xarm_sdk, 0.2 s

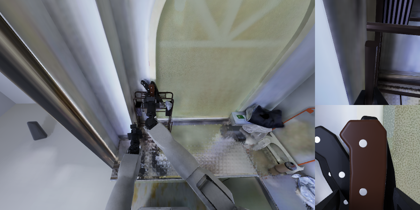R 728 96 452, 94 -2 34, -2 -100 1, 53. L 631 231 189, 96 14 -26, 14 -99 -1, 9. Base. Camera 158 60 938, 69 0 -72, 0 -100 0
right.set_servo_cartesian([728.4, 95.6, 452.4, 2.2, -70.4, 176.6])
right.set_gripper_position(498)
left.set_servo_cartesian([630.9, 231.0, 188.6, -177.7, -75.1, 5.8])
left.set_gripper_position(82)
base.move(0.0, 0.0, 0.0)

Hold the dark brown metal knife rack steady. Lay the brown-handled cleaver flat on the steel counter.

right.set_servo_cartesian([730.2, 97.4, 453.7, 2.1, -70.4, 176.7])
right.set_gripper_position(111)
left.set_gripper_position(0)
